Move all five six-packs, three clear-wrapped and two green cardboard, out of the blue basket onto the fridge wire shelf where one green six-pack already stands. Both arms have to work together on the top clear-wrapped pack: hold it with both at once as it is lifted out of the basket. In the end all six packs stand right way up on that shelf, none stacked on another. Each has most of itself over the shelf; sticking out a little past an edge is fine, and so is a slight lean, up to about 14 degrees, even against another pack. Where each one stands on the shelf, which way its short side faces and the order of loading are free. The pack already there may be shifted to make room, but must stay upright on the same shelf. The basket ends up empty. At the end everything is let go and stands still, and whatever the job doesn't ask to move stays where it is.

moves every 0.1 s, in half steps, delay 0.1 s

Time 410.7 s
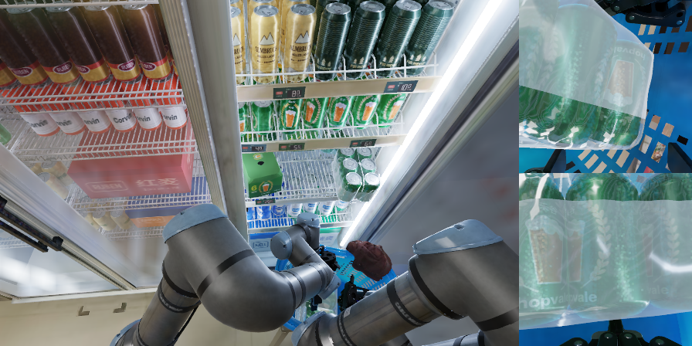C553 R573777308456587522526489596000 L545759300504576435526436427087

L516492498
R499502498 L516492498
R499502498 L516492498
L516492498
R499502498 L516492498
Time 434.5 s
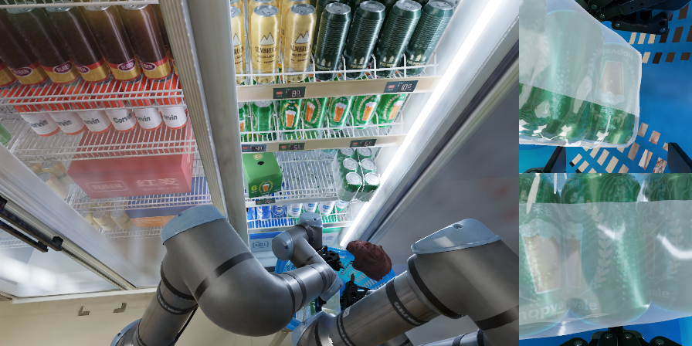C553 R575778307458589521526490596000 L548757299506576435526436428087

L513494500499500496500
L513494500
L513494500
R497502499 L510496498
R497502499 L510498498
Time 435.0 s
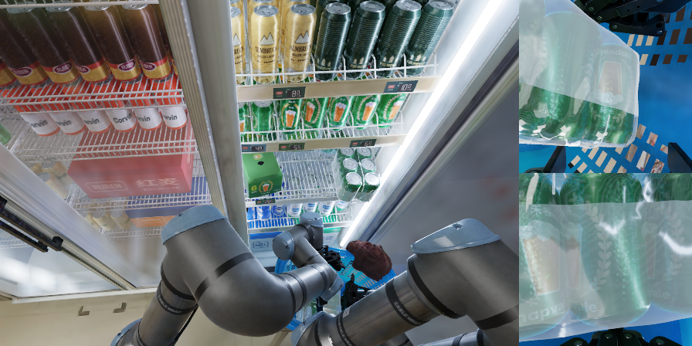C553 R576778307459589520526490596000 L549756299507576435526436428087

R496502500 L508498499
R496502500 L508498499
R496502500 L509498501
R495502498 L509498501
R495500498 L509498501
R495500498 L509498501
R495500498 L506500500
R495500498 L506500500
R495500498 L506500500
R495500498 L506500500
R495500498 L506500500
R495500498 L506500500
R497502499 L506500500
R499502498500500500500 L508500499
L508498499
R501502497499500498500 L508498499
R503502497 L508498499
R503504497 L508498499
R505504496 L508498499
R506504498499500498500 L506500500
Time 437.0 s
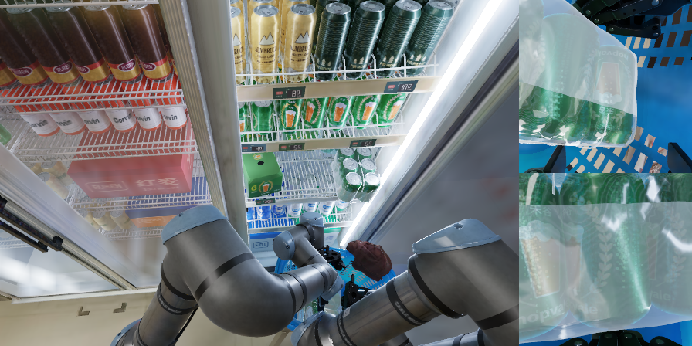C553 R576778307460589520526490596000 L550756299507575435525435428087

R507504497 L506498500
R508504499499500496500 L506498500
R508504499 L506498500
R510504498 L506500500
R510504498 L506500500
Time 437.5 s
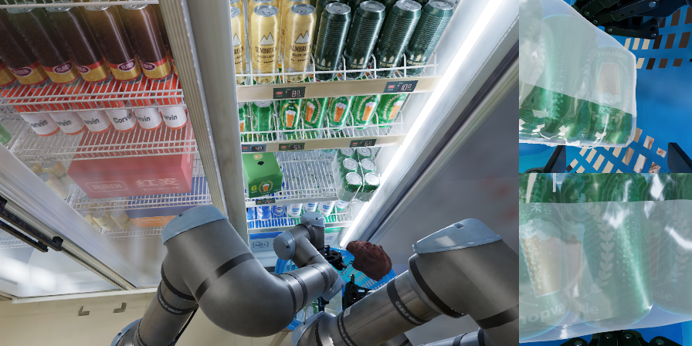C553 R577779307460590520526490596000 L550756299508575435525435428087

R508502499499502496500 L504500500
R508502499 L504500499
R508502499
R506502498
R504502499
